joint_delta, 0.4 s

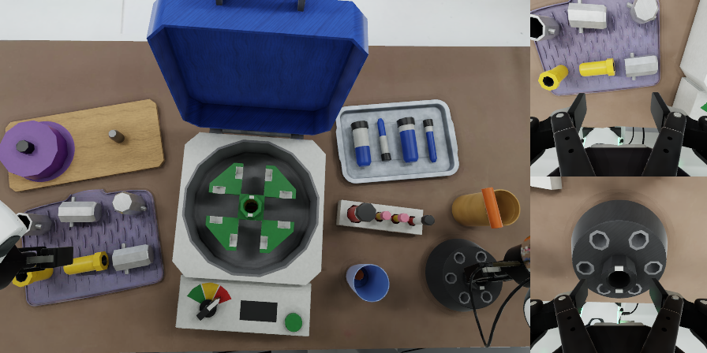R joints 31 -23 -39 -142 -16 106 2, 346 -473 118, -28 0 -96, 3 -100 -1, 75. L joints 23 -33 -27 -129 -14 99 2, 401 358 272, 0 0 -100, 7 -100 0, 68. Camera 444 9 851, 16 -2 -99, 0 -100 2

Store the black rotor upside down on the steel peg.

R500506492473494537501499 L500500500500500500500501
